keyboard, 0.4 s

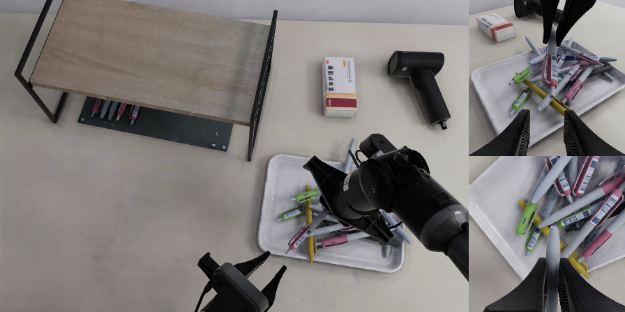R 158 754 211, -14 98 14, 70 20 -69, 9. L 57 759 115, 64 37 67, 73 -1 -69, 26. Camera 877, 0 93 37, 100 0 0

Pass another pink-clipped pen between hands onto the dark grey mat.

R> x9 L> r1
